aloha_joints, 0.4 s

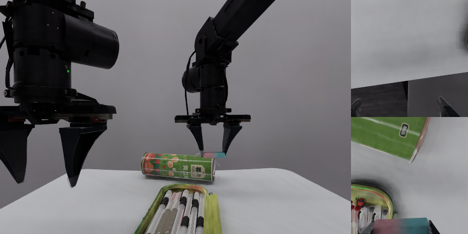R joints 30 130 108 -64 3 25, 397 -85 99, 3 0 -100, 7 -100 0, 47. L joints -37 86 51 -53 -2 -30, 195 157 115, -1 1 -100, -13 -99 -1, 70. Camera -28 -8 190, 100 2 -3, 2 -100 -1
[-0.647, 1.503, 0.890, -0.919, -0.029, -0.521, 0.79, 0.526, 2.262, 1.882, -1.110, 0.046, 0.440, 0.53]

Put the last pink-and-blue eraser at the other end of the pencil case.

[-0.502, 1.409, 0.814, -0.925, -0.019, -0.362, 0.80, 0.667, 2.389, 1.940, -1.043, 0.060, 0.804, 0.41]
